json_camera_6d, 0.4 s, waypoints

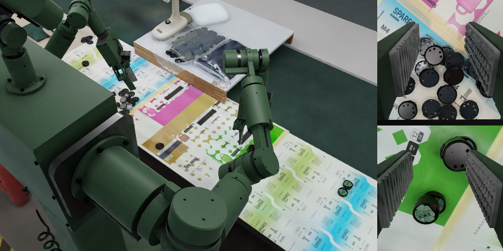R 200 54 1250, 0 68 74, 96 19 -18, 44. L -207 -158 1377, 34 64 69, 0 74 -67, 37. Camera 1022, 0 -67 -74
{"right": {"position": [0.200, 0.054, 1.250], "rotation": [0.263, -0.712, 0.651, 0.965, 0.193, -0.179], "gripper": 0.044}, "left": {"position": [-0.207, -0.158, 1.377], "rotation": [0.940, -0.227, -0.255, -0.005, 0.738, -0.674], "gripper": 0.037}}

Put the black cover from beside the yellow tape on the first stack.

{"right": {"position": [0.059, 0.041, 1.258], "rotation": [0.260, -0.713, 0.651, 0.966, 0.191, -0.177], "gripper": 0.046}, "left": {"position": [-0.207, -0.159, 1.377], "rotation": [0.940, -0.228, -0.255, -0.005, 0.738, -0.675], "gripper": 0.038}}
